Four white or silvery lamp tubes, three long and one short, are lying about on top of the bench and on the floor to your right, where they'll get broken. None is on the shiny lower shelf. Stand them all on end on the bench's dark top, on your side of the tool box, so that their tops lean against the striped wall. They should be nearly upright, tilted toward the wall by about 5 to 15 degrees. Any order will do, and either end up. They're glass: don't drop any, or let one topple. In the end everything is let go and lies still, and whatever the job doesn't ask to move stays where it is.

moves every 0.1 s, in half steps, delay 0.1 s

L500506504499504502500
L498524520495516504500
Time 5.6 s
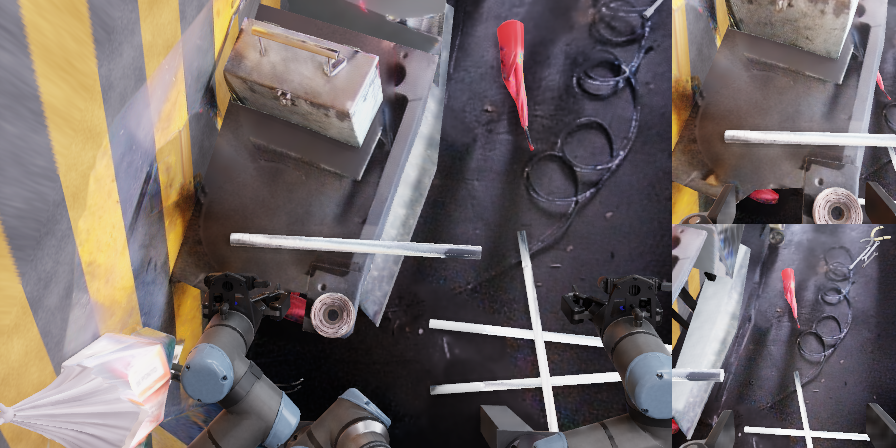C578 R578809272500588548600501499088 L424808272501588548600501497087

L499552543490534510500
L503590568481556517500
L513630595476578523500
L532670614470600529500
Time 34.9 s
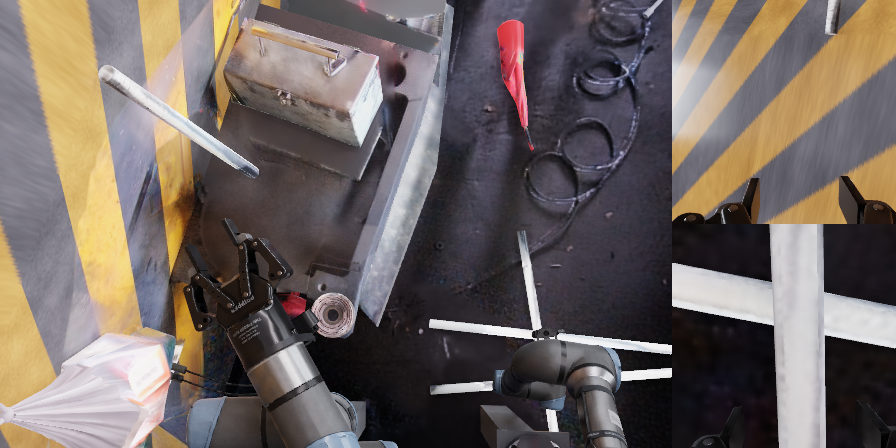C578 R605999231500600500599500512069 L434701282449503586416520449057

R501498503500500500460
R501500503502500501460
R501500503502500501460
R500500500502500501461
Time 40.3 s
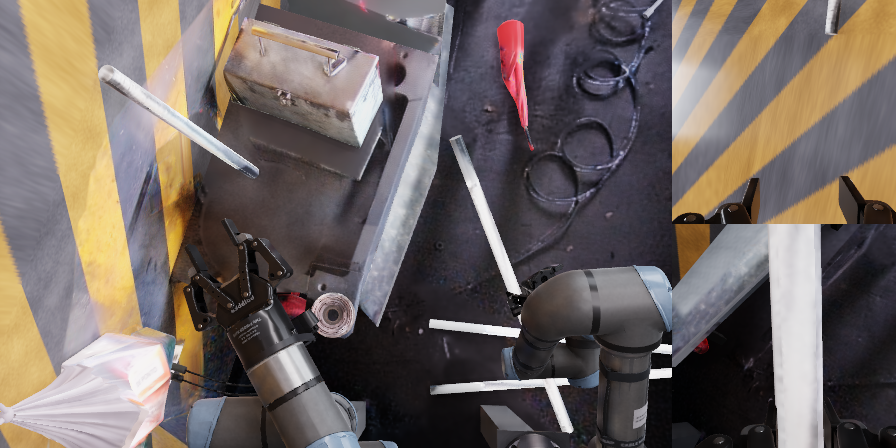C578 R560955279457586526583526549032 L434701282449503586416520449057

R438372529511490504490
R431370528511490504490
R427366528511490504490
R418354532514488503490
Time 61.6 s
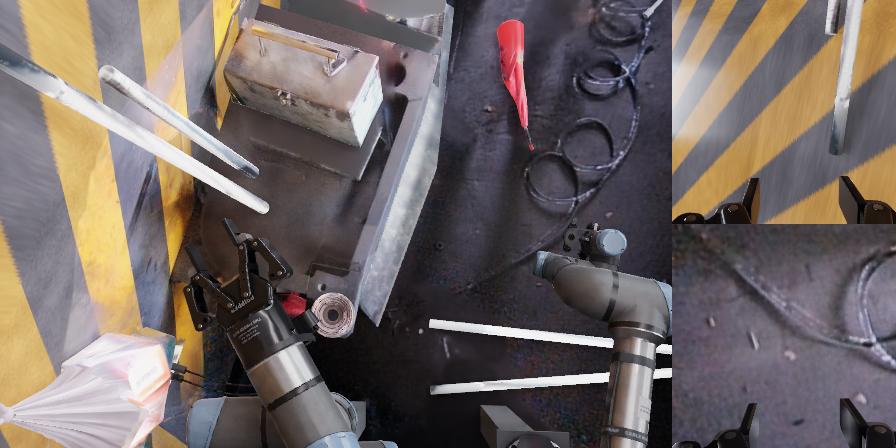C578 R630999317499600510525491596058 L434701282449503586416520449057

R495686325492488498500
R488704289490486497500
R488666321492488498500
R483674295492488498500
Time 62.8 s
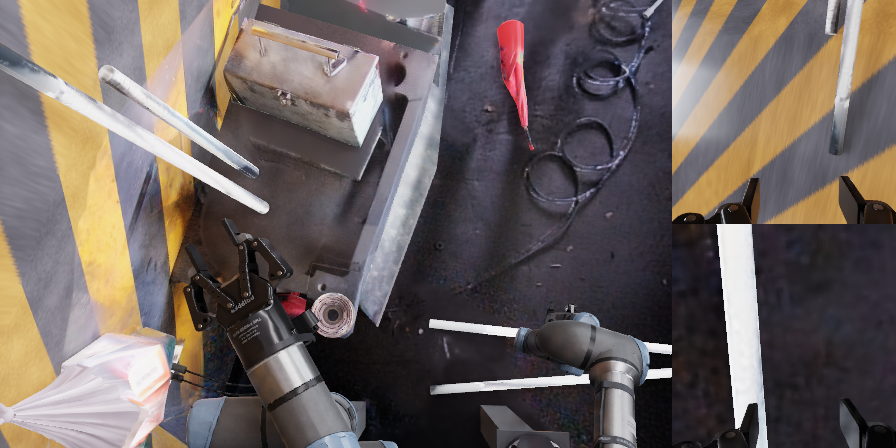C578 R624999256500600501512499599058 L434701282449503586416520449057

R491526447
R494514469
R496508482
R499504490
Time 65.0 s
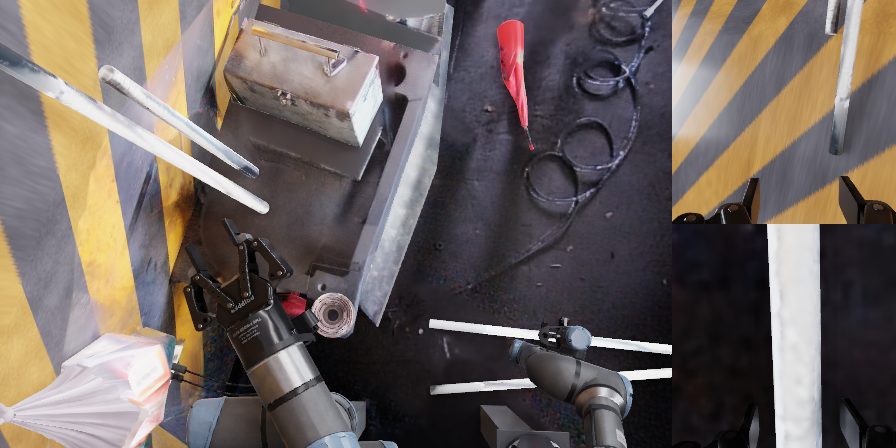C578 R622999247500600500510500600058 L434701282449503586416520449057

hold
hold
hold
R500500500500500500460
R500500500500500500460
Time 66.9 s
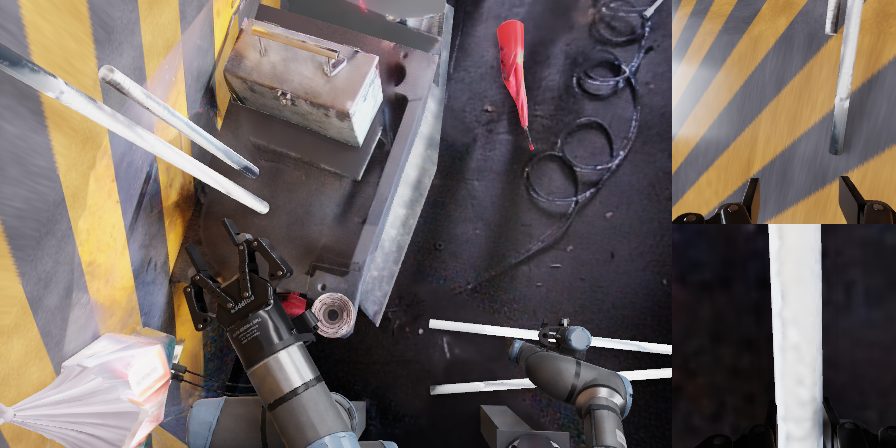C578 R622999247500600500510500600032 L434701282449503586416520449057

R502460505
R499434511501492498490
R495414513501484498490
R485384519502472497490
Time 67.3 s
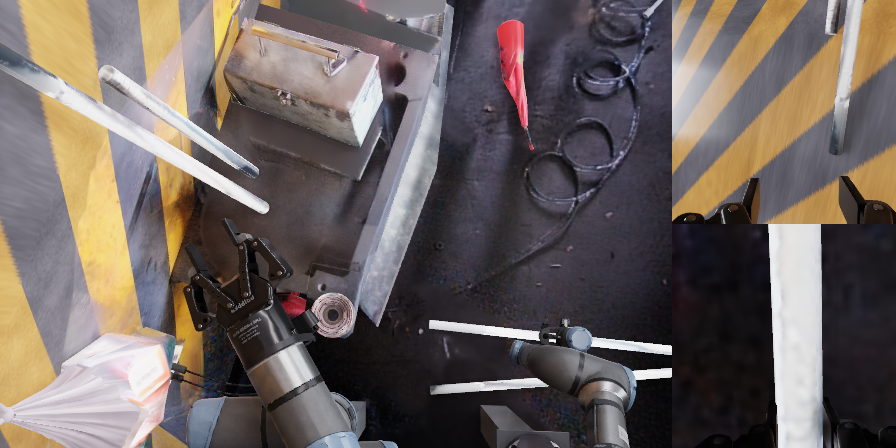C578 R622999247500600500508500600032 L434701282449503586416520449057

R475360525503462495490
R462338531503456495490
R450324536503452495490
R458360529503462495490
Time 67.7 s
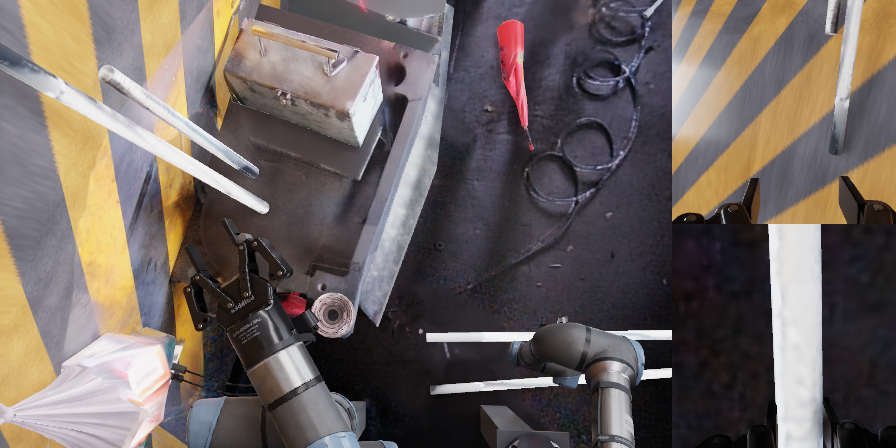C578 R618999249502600501493500600032 L434701282449503586416520449057

R450358532505462496490
R445354533505462496490
R433342538505460496490
R446374531504468498490
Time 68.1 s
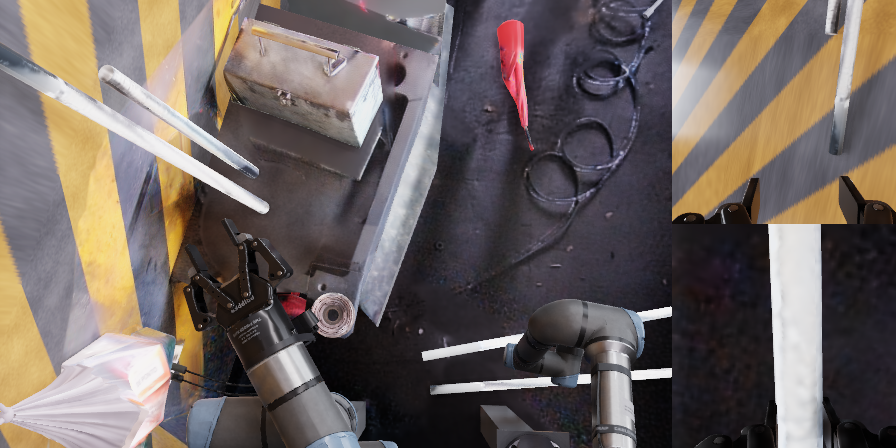C578 R613999252503600502478499598032 L434701282449503586416520449057

R440366533505468496490
R436360535505466496490
R427346539505462496490
R440376533505470496490
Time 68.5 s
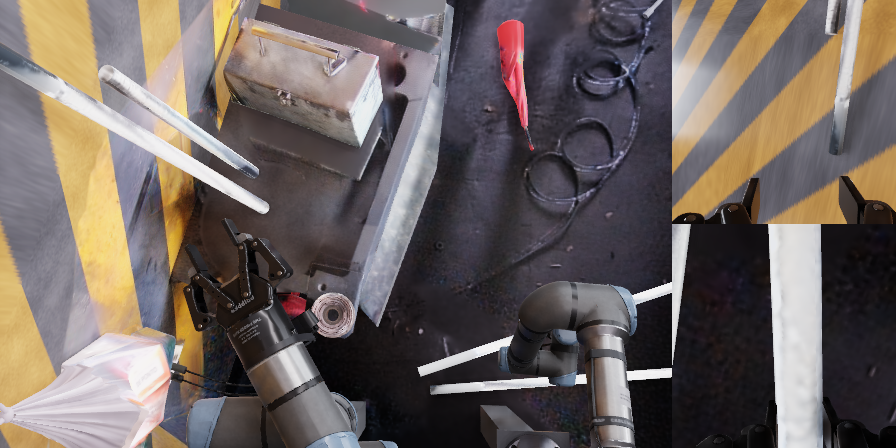C578 R605999256504600504465498594032 L434701282449503586416520449057

R435368534506468497490
R432362535506468497490
R423348539506464497490
R438378532505470498490
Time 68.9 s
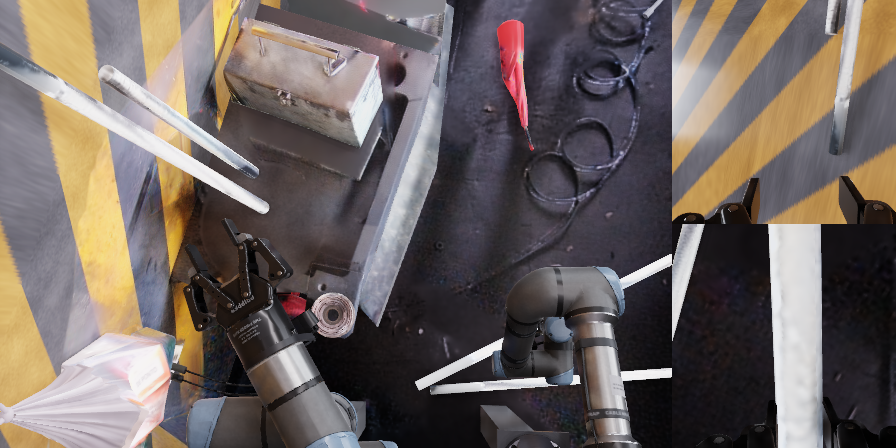C578 R596999261505600507451496587032 L434701282449503586416520449057

R433370533506470497490
R429364536506468497490
R421348538506464497490
R436378533506472497490
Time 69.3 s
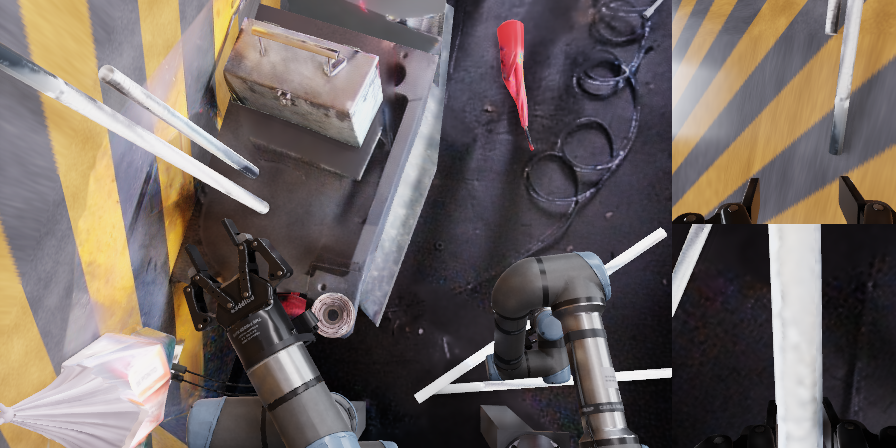C578 R589999264505599510441495581032 L434701282449503586416520449057

R431370532506470497490
R427364532508468498490
R418350536509466496490
R433380529508472498490
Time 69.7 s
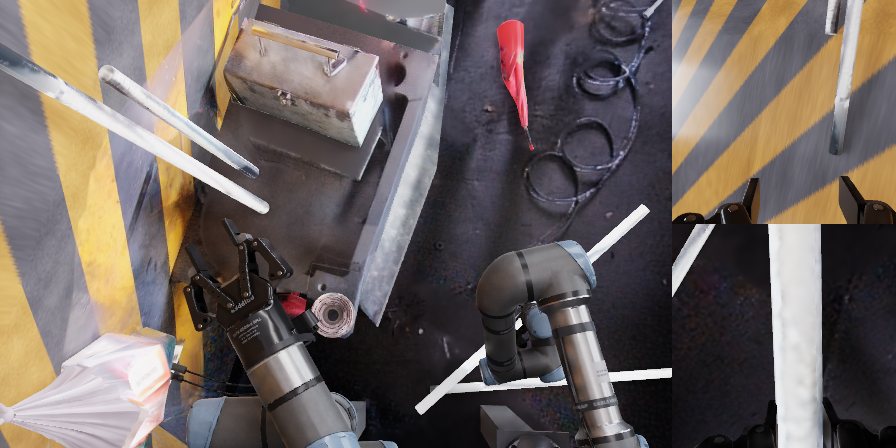C578 R580999268505599513430494571032 L434701282449503586416520449057

R429372531508470498490
R425366531508468498490
R417350533509466496490
R433378529508472498490
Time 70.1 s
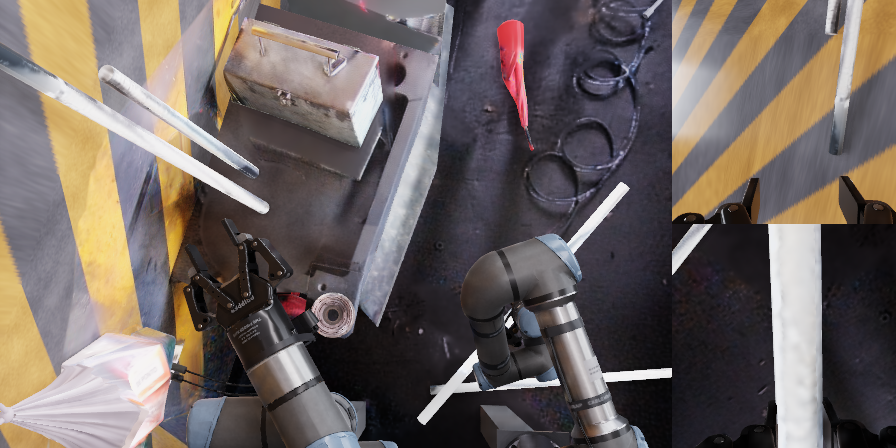C578 R571999272504598517421493561032 L434701282449503586416520449057

R429370529509472496490
R426364529511470497490
R416350531513466498490
R408338533514462496490
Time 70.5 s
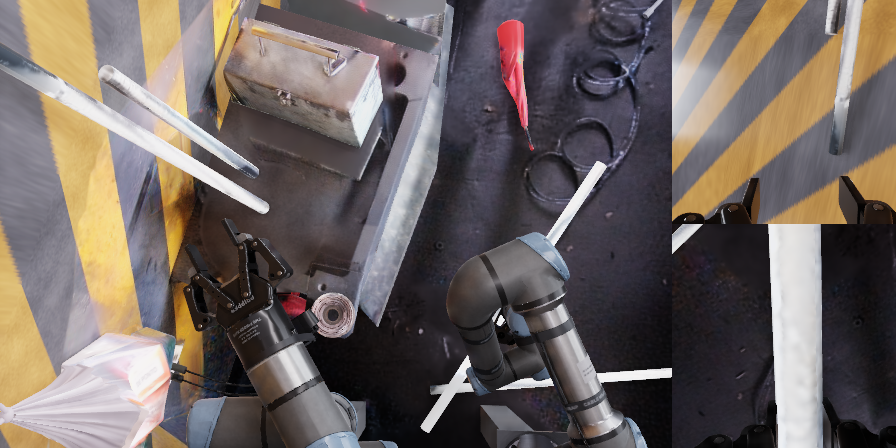C578 R562994276503598521414492550032 L434701282449503586416520449057

R428372526511470497490
R426368525513470498490
R423364526513468498490
R416350526515466497490
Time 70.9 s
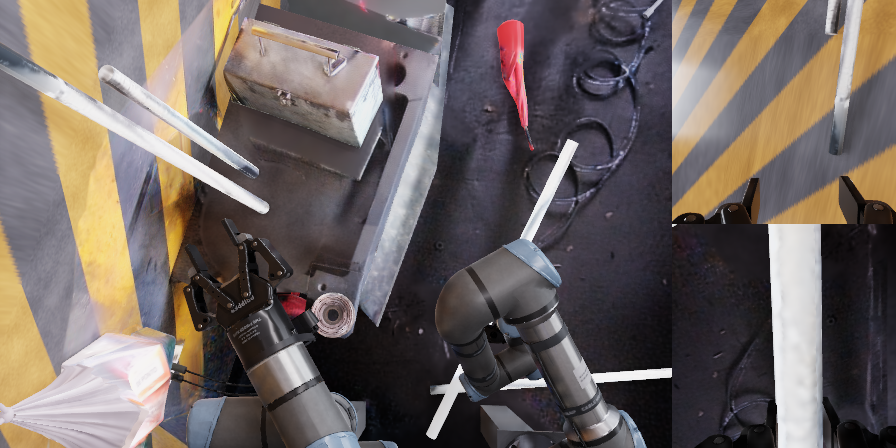C578 R553977279501596526408490538032 L434701282449503586416520449057

R408338529517462498490
R428372521513472498490
R426368520514470499490
R424364521515470497490
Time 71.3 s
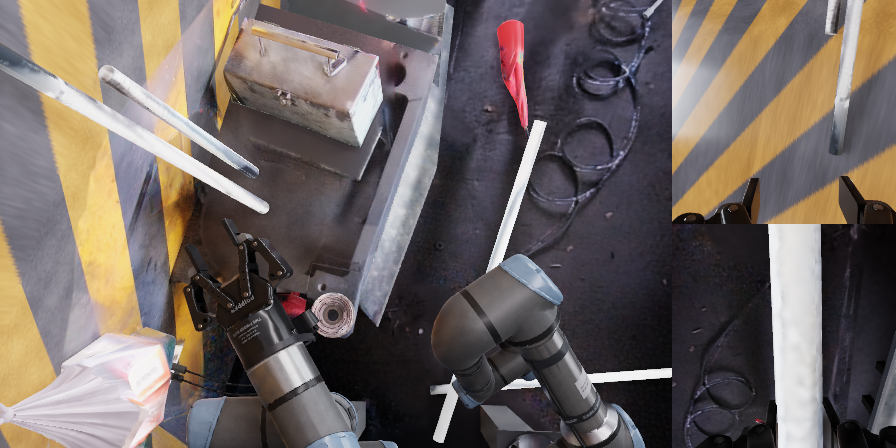C578 R544962282498595532404489525032 L434701282449503586416520449057

R414348523517466498490
R430378518514472499490
R426370518517470498490
R424364517519468499490
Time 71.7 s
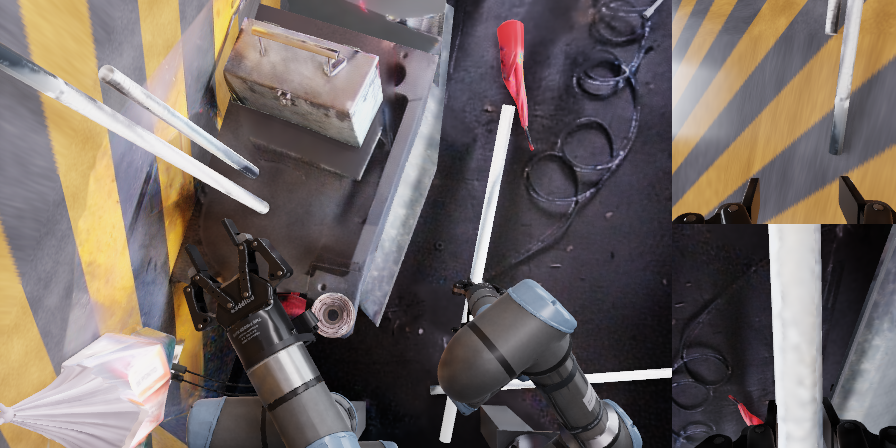C578 R533944285494592537401489511032 L434701282449503586416520449057

R416350519522464498490
R409336520522462498490
R428370514517470498490
R425366515517470498490
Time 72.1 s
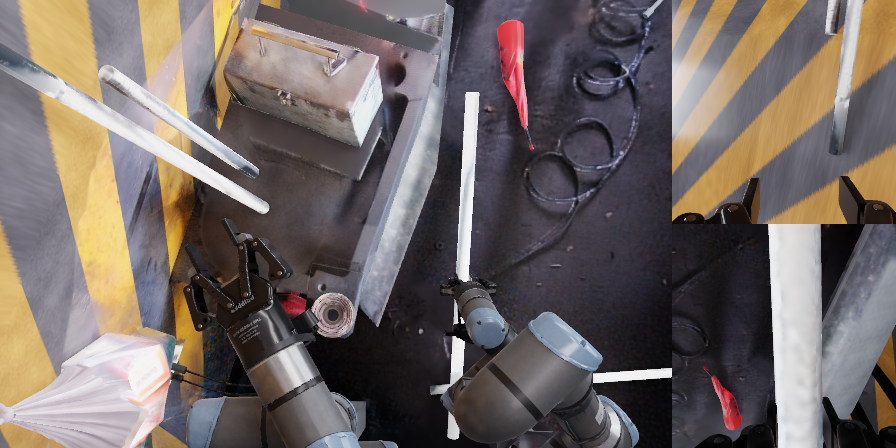C578 R523926287489589544401489496032 L434701282449503586416520449057

R423362514519468499490
R415346516522464498490
R430376514519472499490
R429368513519470499490
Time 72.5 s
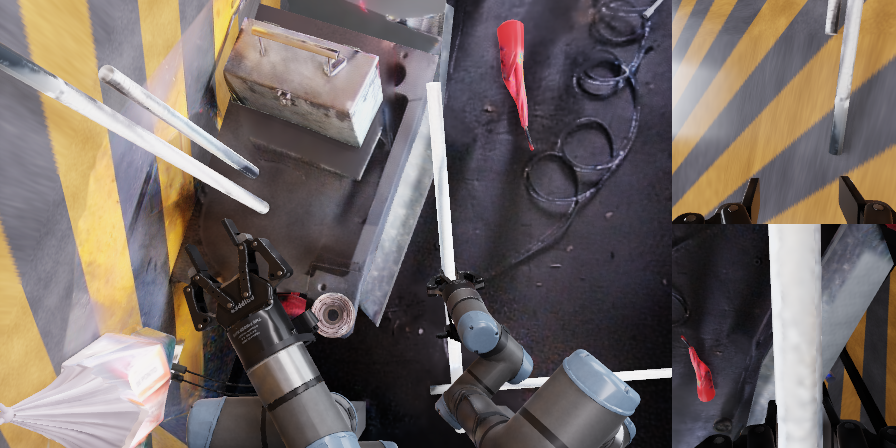C578 R514910289483586549402491482032 L434701282449503586416520449057

R424362512520468497490
R417346513520464497490
R433374508517470498490
R429366508518468496490
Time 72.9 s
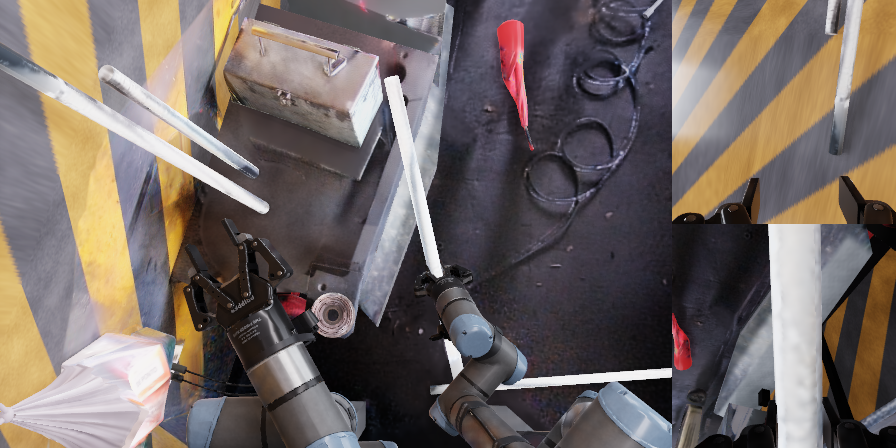C578 R507897290478583552405493470032 L434701282449503586416520449057

R427358507518468496490
R417344508521464496490
R434374507518472496490
R430366506518470496490
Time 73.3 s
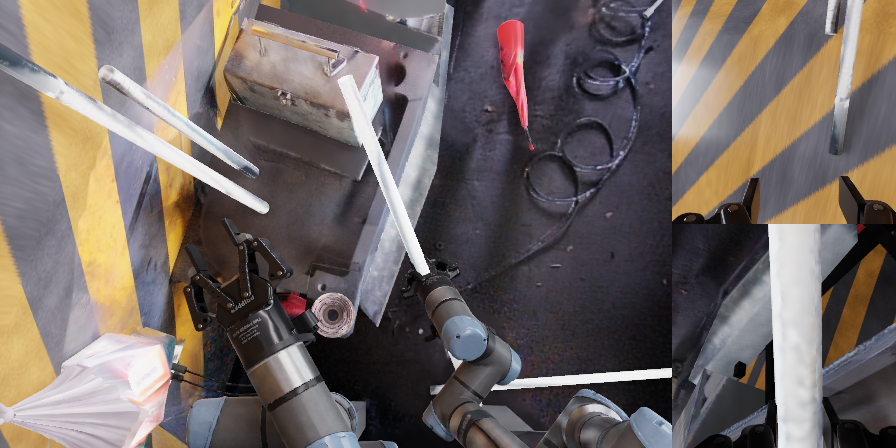C578 R497878291471579555410498456032 L434701282449503586416520449057

R428358505518468496490
R419342505521464496490
R434372504516472495490
R429364504518470496490
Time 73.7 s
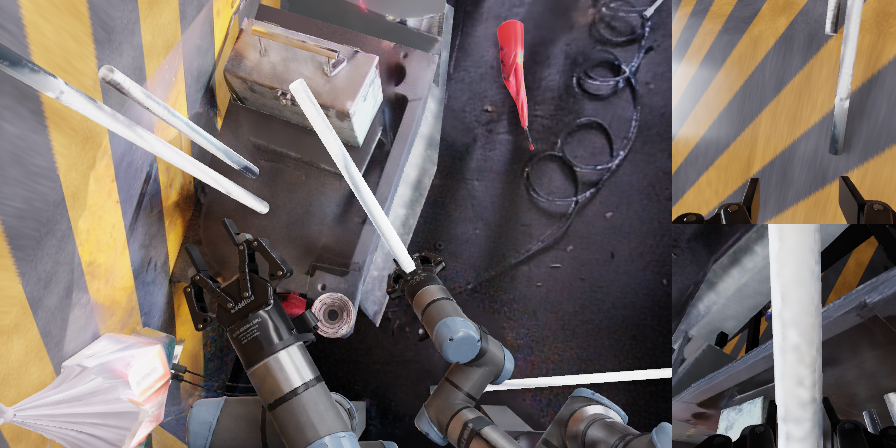C578 R488862292465575556417504444032 L434701282449503586416520449057

R427358503519468495490
R417344504521464496490
R435374502516472495490
R430366502516470495490
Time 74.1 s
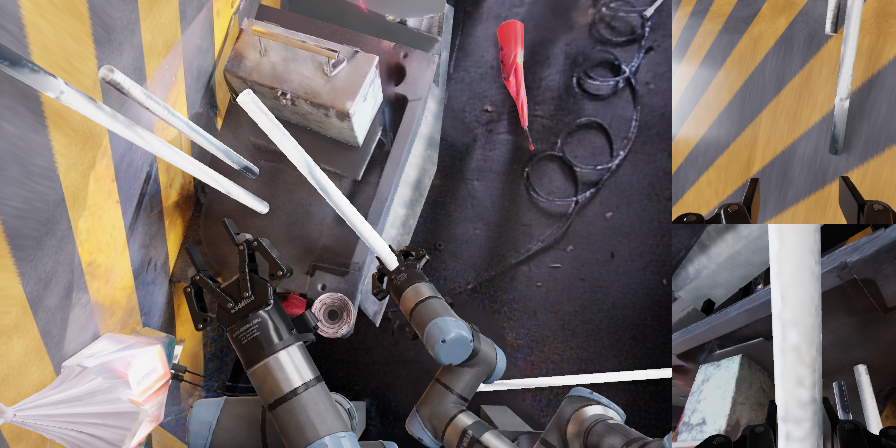C578 R479846292460571557425510434032 L434701282449503586416520449057

R426358502519470495490
R417344501519466495490
R433374501516472495490
R428366501518470496490
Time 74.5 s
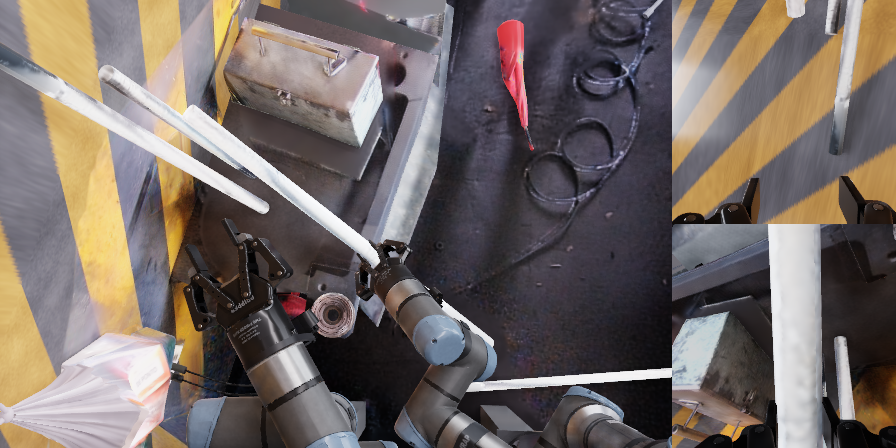C578 R471829293454568557434517427032 L434701282449503586416520449057

R428366501518470496490
R421358501518470496490
R423366502518472496490
R427378503516474495490
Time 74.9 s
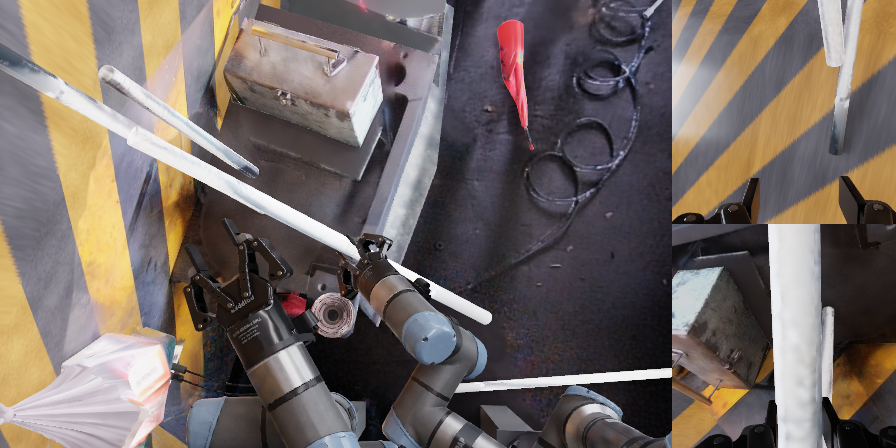C578 R462814293448565556444523421032 L434701282449503586416520449057

R442400502513478498490
R453420501511482497490
R468446500507488499490
R479466500504492500490
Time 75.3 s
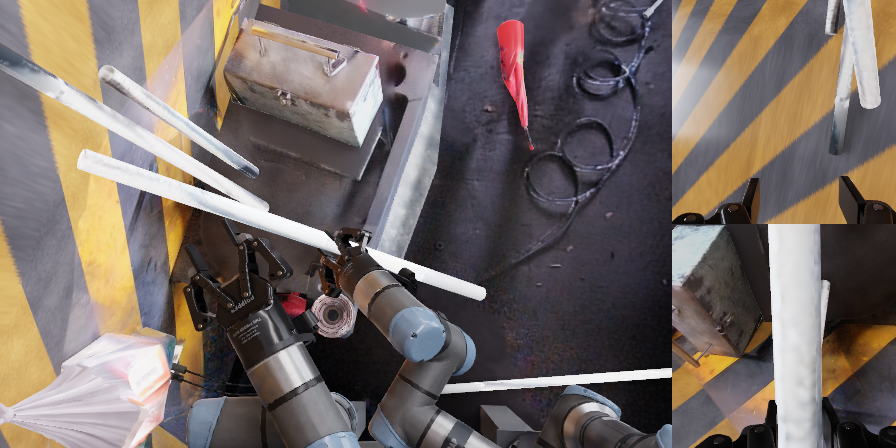C578 R455802293444563554451528417032 L434701282449503586416520449057

R488482500
R494490499
R496494500
R498496499
